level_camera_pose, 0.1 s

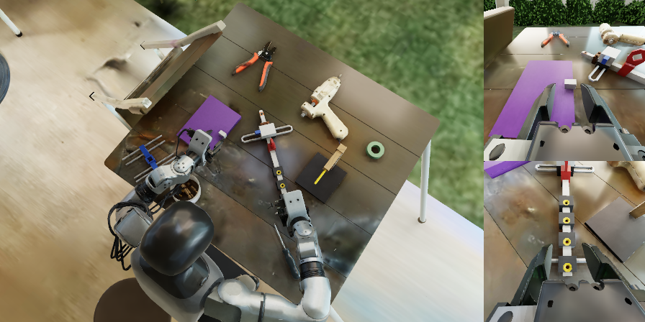R 124 1196 238, -17 71 68, 97 0 24, 46. L -88 1183 438, 55 38 74, 80 0 -60, 40. Camera 1237, -1 96 29, 100 1 0
R531799309483571568597500524046 L478796360555538574580500440040

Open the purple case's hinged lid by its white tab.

L479796358556539573579500439040
